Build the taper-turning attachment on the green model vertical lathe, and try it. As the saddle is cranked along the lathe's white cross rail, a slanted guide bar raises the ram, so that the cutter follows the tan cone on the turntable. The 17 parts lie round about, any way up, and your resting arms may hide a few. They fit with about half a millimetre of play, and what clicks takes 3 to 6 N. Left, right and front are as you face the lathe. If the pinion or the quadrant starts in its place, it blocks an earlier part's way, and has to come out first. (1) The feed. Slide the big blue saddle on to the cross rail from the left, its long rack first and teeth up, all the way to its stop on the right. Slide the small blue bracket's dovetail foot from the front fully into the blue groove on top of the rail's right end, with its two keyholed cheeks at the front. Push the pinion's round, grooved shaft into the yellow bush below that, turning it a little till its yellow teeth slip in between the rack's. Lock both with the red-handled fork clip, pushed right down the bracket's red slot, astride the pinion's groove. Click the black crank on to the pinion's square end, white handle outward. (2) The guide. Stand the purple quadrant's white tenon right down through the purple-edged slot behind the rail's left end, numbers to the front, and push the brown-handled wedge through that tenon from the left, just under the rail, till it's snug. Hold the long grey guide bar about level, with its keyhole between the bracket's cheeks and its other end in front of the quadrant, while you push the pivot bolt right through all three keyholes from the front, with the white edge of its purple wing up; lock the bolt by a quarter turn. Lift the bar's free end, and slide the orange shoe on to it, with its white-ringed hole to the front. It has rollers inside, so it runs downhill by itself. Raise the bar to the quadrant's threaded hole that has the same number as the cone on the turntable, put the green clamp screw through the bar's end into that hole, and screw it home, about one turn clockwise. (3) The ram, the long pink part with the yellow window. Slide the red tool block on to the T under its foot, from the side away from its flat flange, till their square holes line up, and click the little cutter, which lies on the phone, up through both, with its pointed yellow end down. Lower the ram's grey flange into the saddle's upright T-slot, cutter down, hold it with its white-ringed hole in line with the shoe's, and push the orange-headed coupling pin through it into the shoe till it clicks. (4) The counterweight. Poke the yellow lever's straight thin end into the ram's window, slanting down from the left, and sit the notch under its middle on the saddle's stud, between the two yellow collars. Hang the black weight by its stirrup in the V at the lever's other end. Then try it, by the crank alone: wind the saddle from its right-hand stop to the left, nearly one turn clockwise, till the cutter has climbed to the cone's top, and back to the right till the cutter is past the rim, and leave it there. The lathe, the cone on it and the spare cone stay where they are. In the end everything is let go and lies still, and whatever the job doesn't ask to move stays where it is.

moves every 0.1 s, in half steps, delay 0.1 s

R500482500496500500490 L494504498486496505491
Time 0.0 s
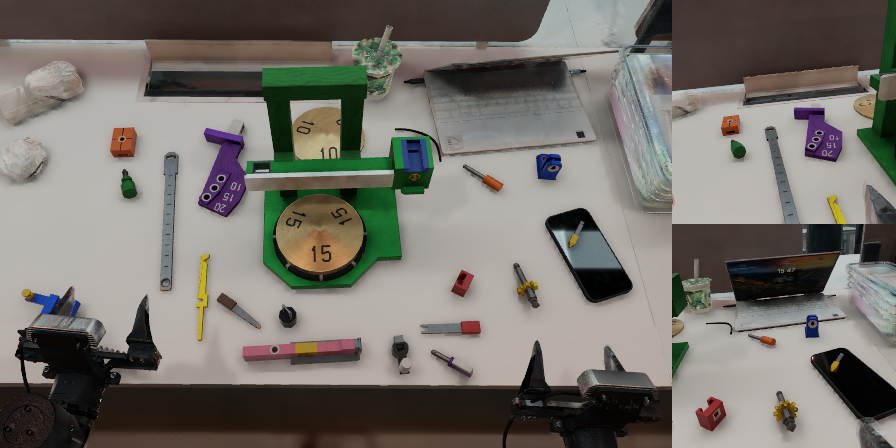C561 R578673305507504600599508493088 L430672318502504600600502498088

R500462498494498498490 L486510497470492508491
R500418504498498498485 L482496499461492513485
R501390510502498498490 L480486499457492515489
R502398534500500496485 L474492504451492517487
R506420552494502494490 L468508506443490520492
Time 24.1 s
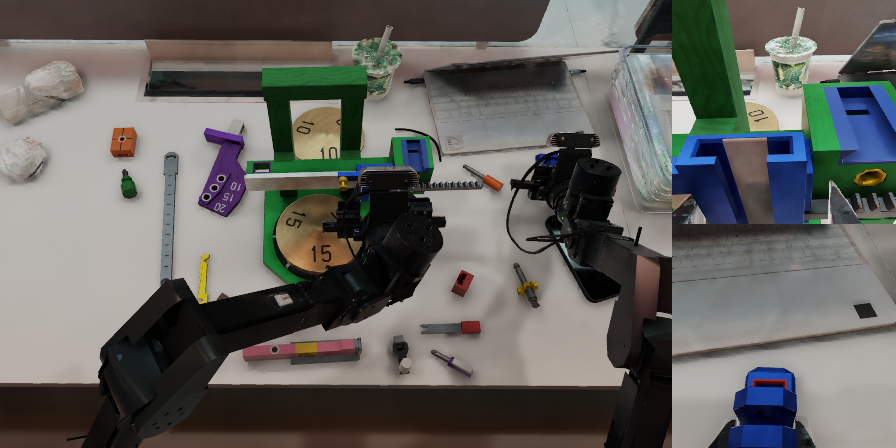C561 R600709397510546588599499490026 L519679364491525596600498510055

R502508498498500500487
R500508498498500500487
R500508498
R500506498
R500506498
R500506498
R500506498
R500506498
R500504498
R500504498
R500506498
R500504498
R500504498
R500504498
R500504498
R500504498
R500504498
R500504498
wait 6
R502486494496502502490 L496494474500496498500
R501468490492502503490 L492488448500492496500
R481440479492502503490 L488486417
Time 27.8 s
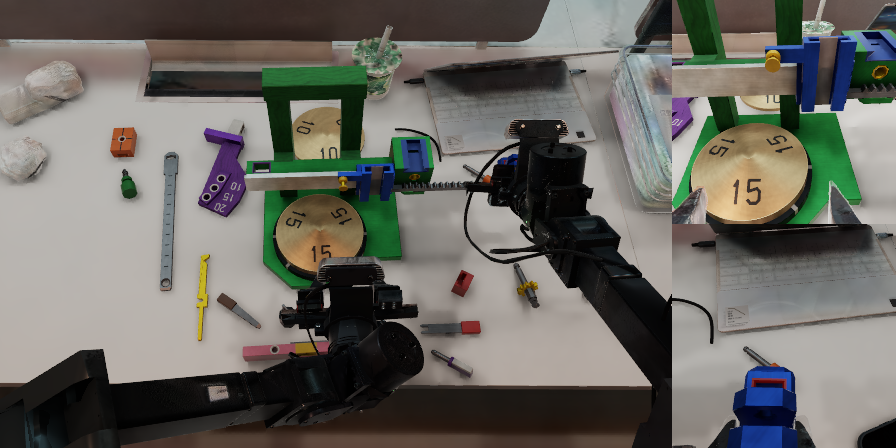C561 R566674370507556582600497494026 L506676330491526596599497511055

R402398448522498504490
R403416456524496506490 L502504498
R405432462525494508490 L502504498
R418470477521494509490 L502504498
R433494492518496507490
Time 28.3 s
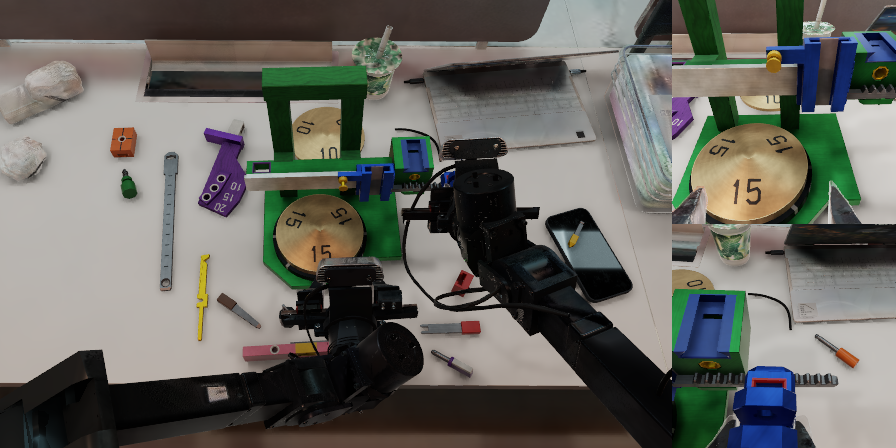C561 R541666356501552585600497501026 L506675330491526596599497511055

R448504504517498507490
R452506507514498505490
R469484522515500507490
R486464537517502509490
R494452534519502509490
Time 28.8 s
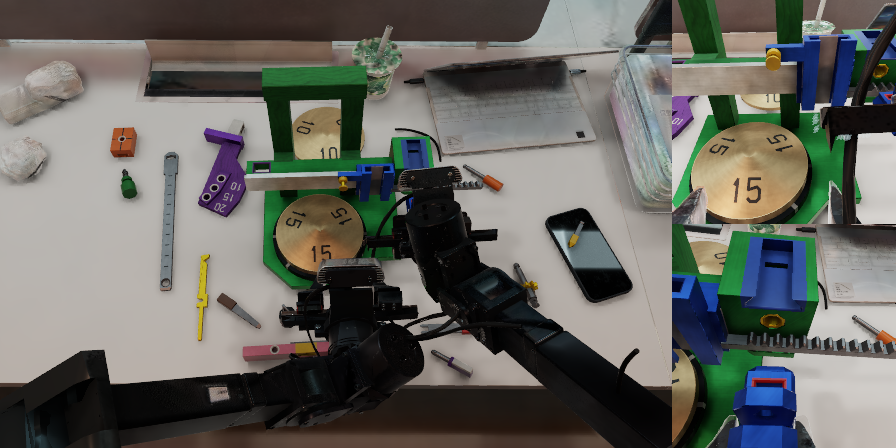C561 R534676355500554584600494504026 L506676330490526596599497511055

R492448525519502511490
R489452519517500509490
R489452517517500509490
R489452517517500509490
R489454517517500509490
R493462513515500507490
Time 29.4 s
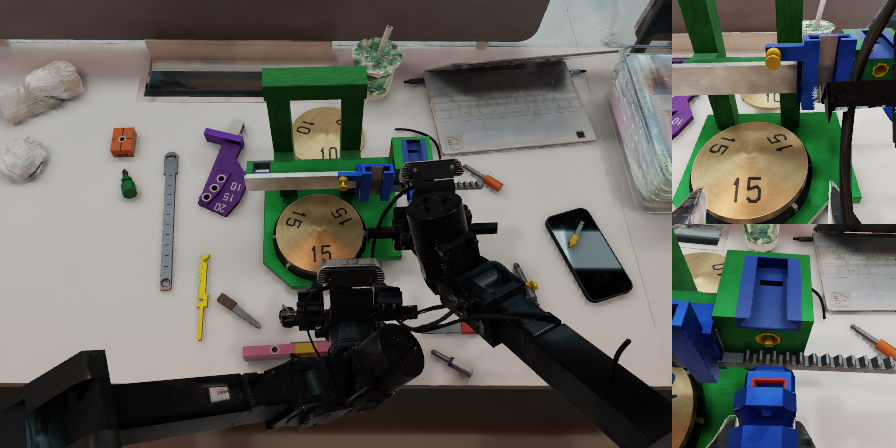C561 R534673358499550586600497503026 L506676330490526596599497511055

R496474506508500503490
R498484504
R500492502
hold
hold
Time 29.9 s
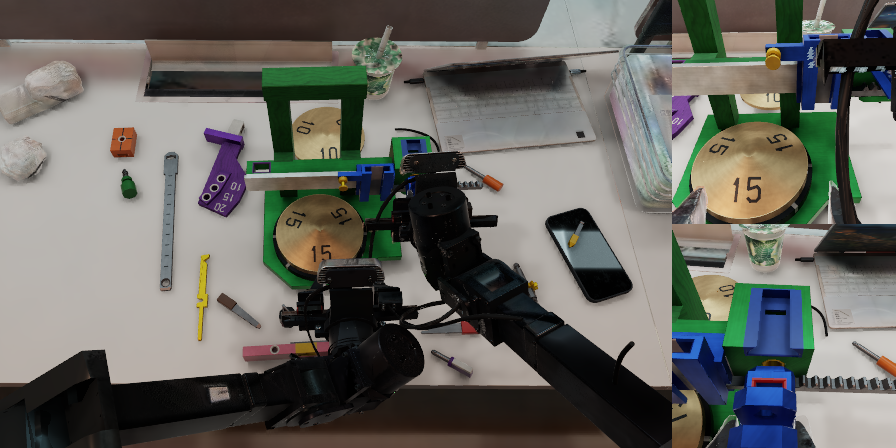C561 R533670359498547588600498503026 L506676330490526596599497511055

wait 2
R502494502
R502488504
R500492502
R502500500
R502506500
R502504500
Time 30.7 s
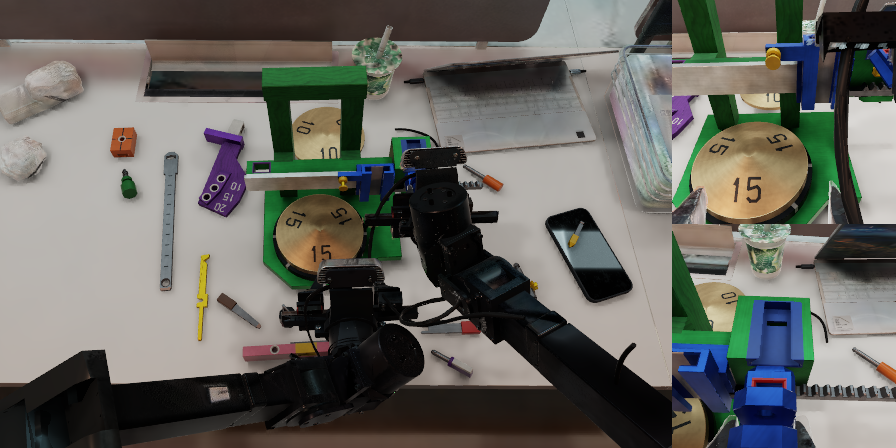C561 R533668359498546589600499503026 L506676330490526596599497511055

R502504500
R502506498
R502506500
R502504500
hold
hold
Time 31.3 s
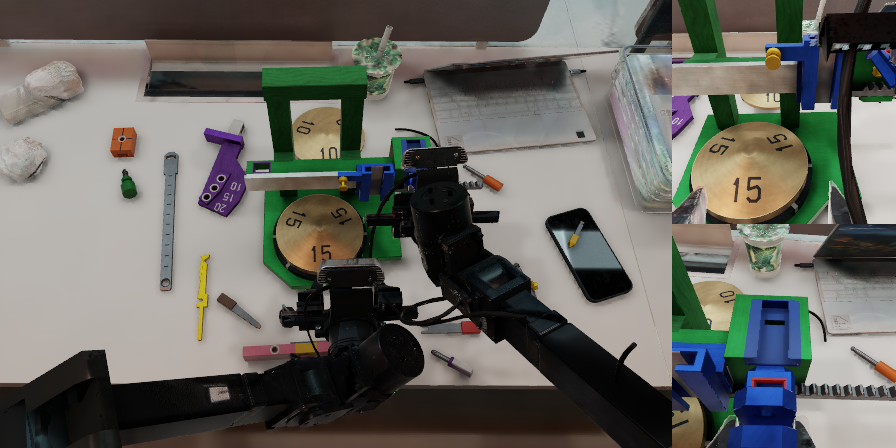C561 R533669359498547588600498503026 L506676330490526596599497511055

hold
hold
R500502502
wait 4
R500500502
R500500504498502502490
R500500506
R500500504
R500502504
hold
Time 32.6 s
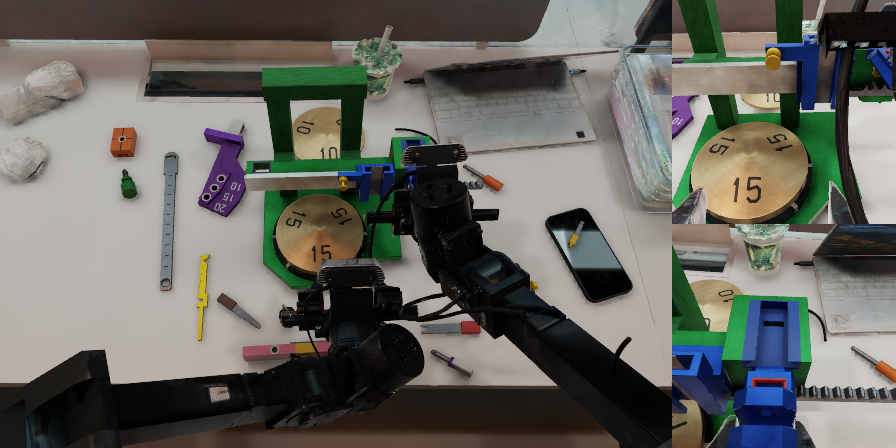C561 R533669360498548588600498503026 L506676330490526596599497511055

R500500504
R500498504
R500498504
R500500504
R500500506
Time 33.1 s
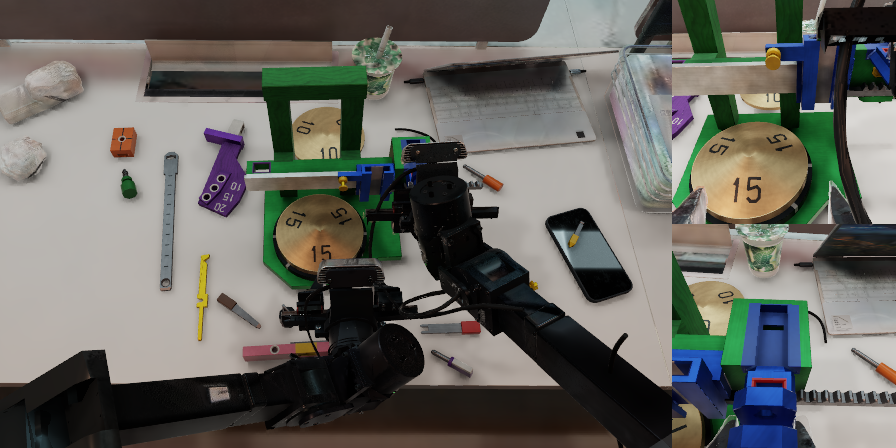C561 R533668361498548588600499502026 L506676330490526596599497511055

R500500506
R501500508
R501498510
R501496512502500500490
R499496514
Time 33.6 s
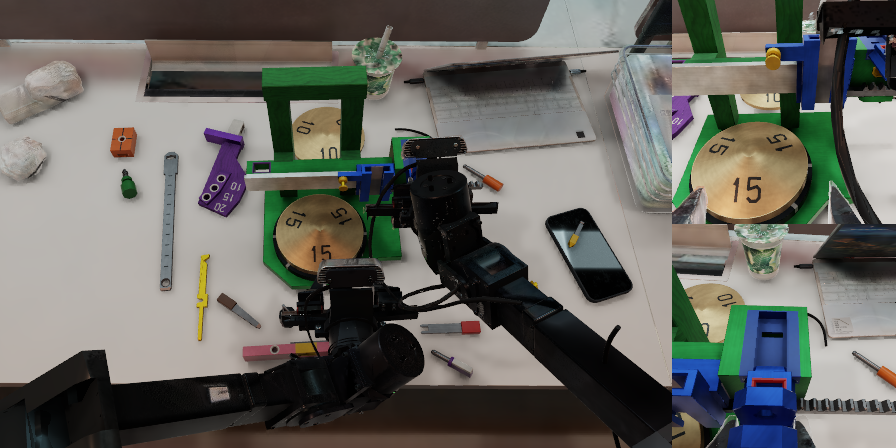C561 R533668363498548588600499502026 L506676330490526596599497511055

R499494514
R501494516
R501494516
R499494516
R499494516
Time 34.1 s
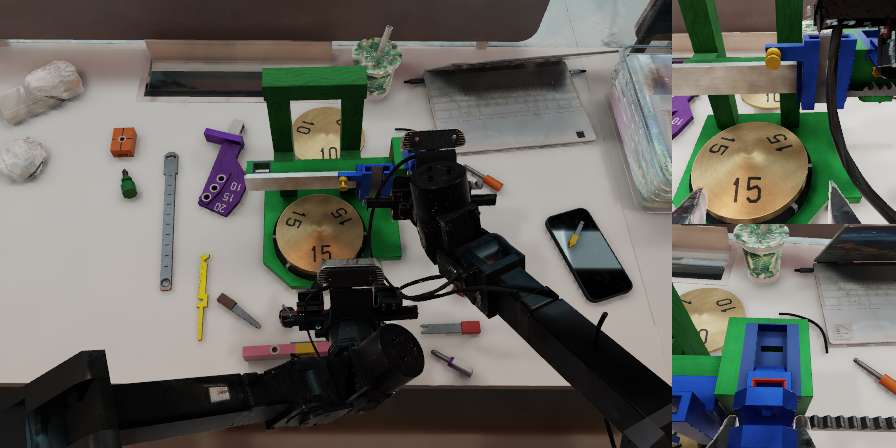C561 R533668366498548588600499503026 L506676330490526596599497511055

R499494516
R501494514
R501494514
R499494516504502502490
R499494516
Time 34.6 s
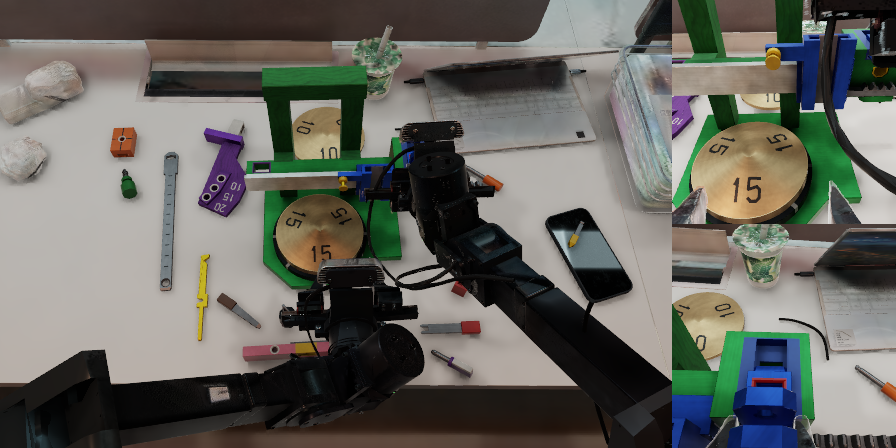C561 R533668369498548588600499502026 L506676330490526596599497511055

R499494516
R499494518
R501492516
R499496514500500500490
R499498514
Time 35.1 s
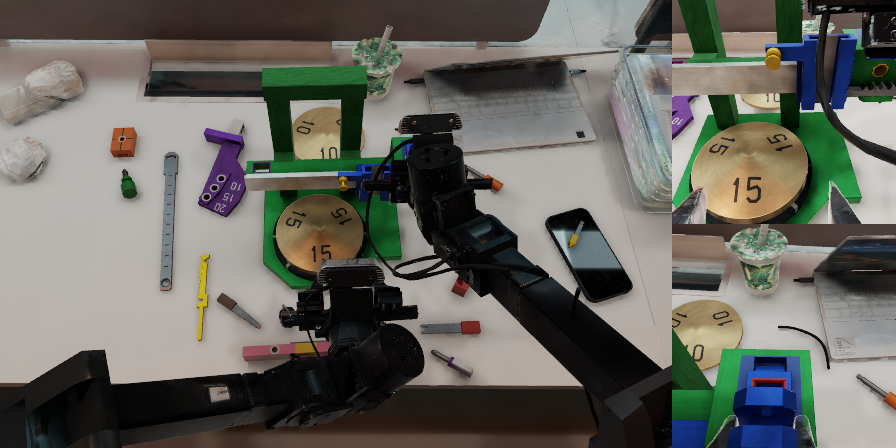C561 R533668373499547588600499502026 L506676330490526596599497511055

R499500516
R499500510
R498498506
R500500500500500500490
hold
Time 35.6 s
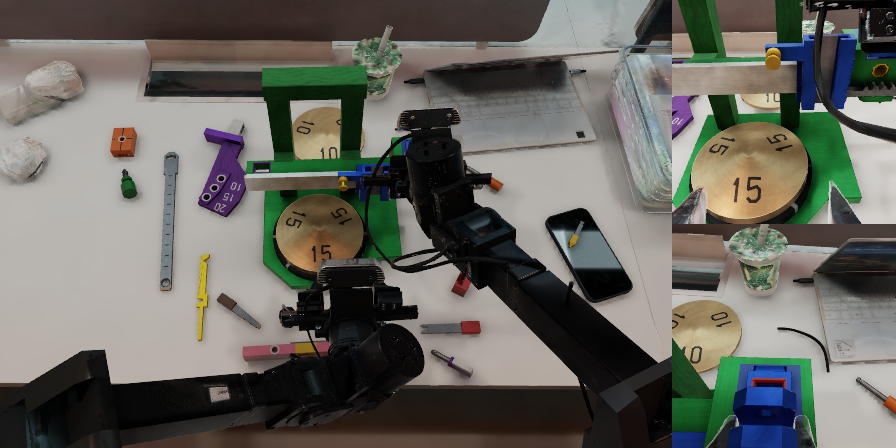C561 R533668374499548588600498502026 L506676330490526596599497511055

hold
hold
R500500500500500500514
R500500500500500500509
R500500500500500500505
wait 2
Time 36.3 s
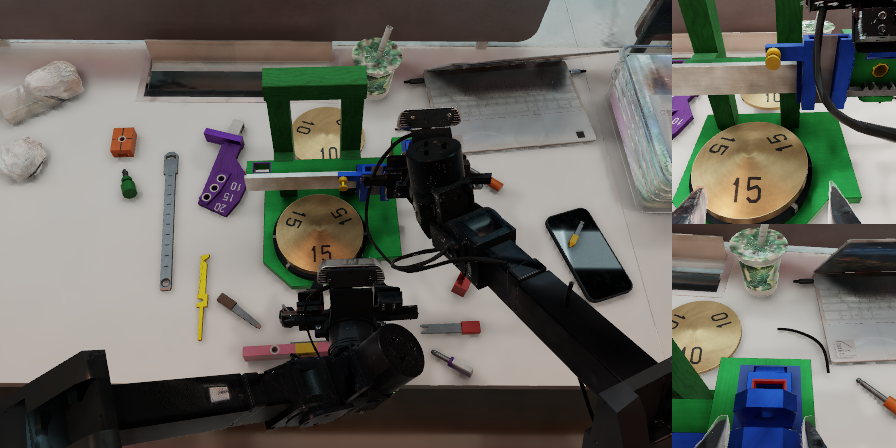C561 R533668374499548588600498502035 L506676330490526596599497511055

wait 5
R495488478500496500500 L482498501500502500500
R489474459500492500500 L464496502
R523474450502488498500 L456496503
R555484454504484496500 L454496503
R596516463504486494495 L460502499
R612534468505488492495 L468502498500502500500
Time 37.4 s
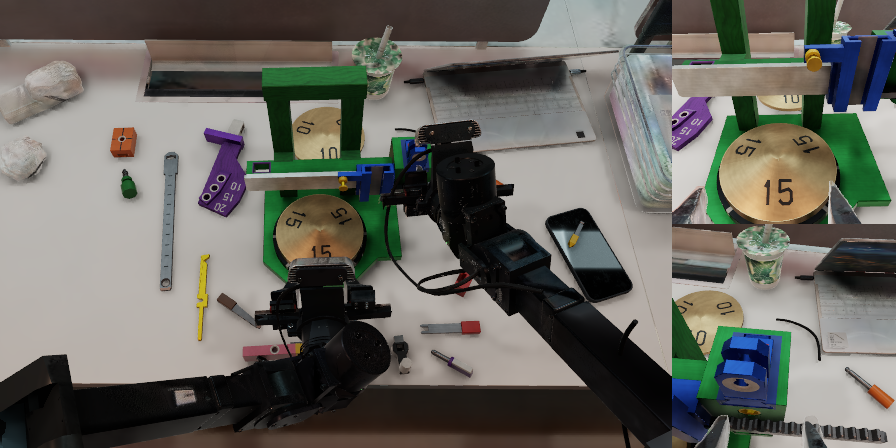C561 R543666364493547588599497510032 L496676330490525596599497511055

R608556461505488490500 L484502499
R597566453505488490500
R584572442507488491500
R580574434509488491500
R567568429509490491500
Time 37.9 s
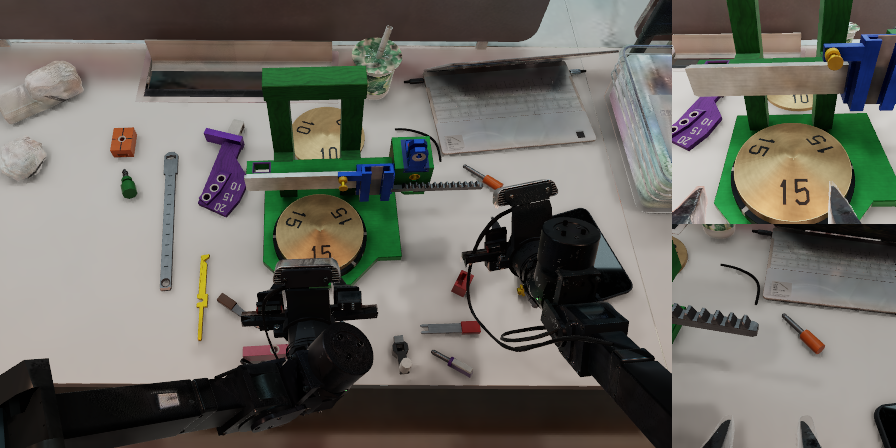C561 R569685351491546588598491516030 L494676330490525596599497511055

R557562426509490491500
R543552425510492493500
R533548426508494493500
R521538432506494494500
R516532439504496496500
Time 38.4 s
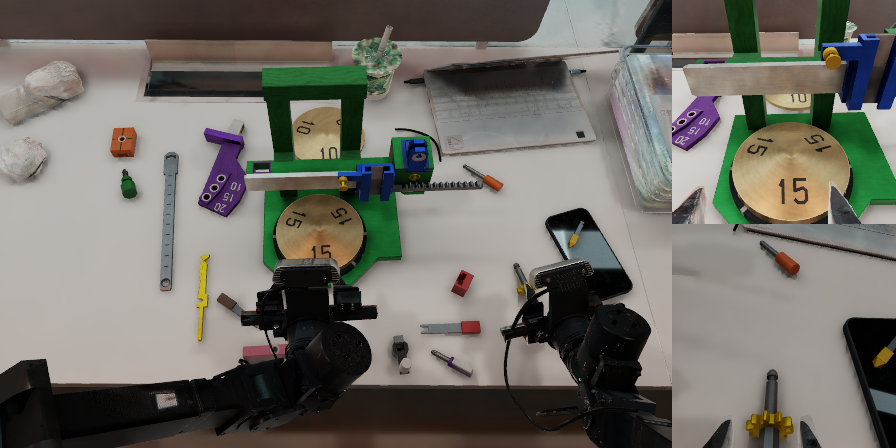C561 R580699332490544589597485518030 L494676330491525596599497510055

R509526451502496498500
R505526458498498498500
R500514476
R497506490
R496500496
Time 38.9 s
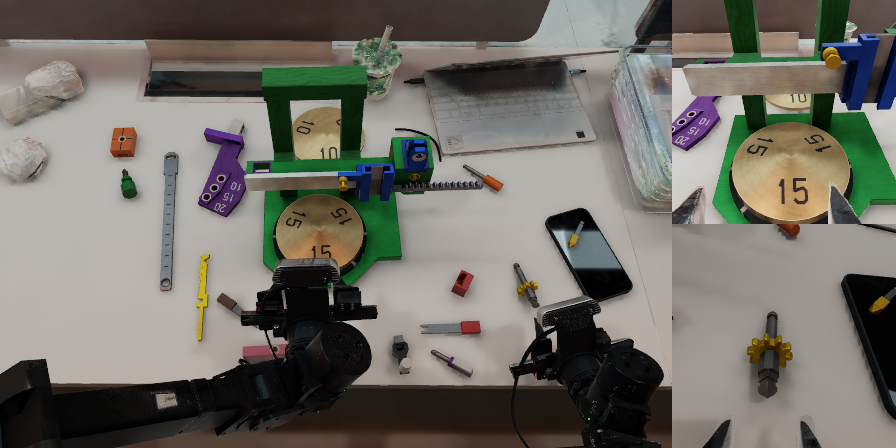C561 R582703324491544589597484518030 L494676330491525596599497510055

R496502496
R496502496
R496504494
R498504496
hold
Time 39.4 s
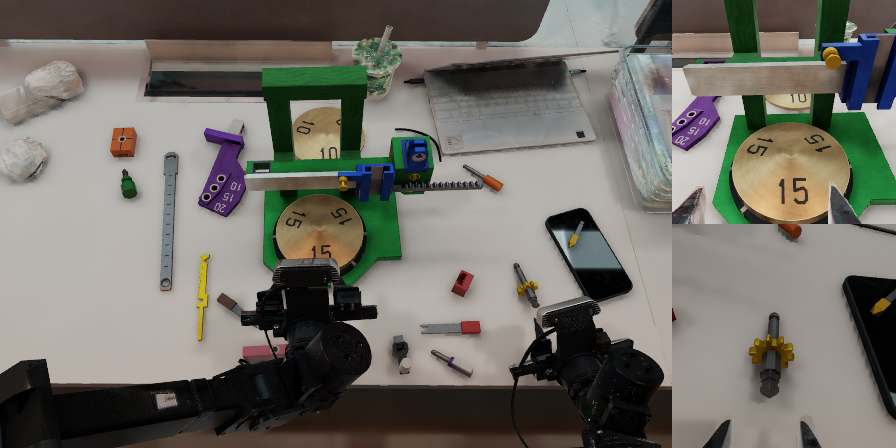C561 R582703324490544589597484519030 L494676330491525596599497510055

hold
hold
R499502520506502500500
R501504542512502499500
R501510550508504499500
R497516546
